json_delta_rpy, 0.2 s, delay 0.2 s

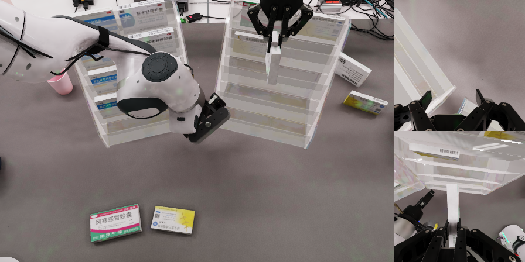R 467 -157 351, -27 -1 -96, -16 -99 5, 18. L 441 -8 69, 21 -28 -94, -52 78 -35, 88. Camera -23 2 799, 52 3 -86, 0 -100 -4

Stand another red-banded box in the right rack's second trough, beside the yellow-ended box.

{"right": {"position": {"x": 7.3, "y": -8.4, "z": 3.5}, "rotation": {"roll": -2.0, "pitch": -2.6, "yaw": -7.6}}, "left": {"position": {"x": 0.1, "y": 0.2, "z": 0.4}}}
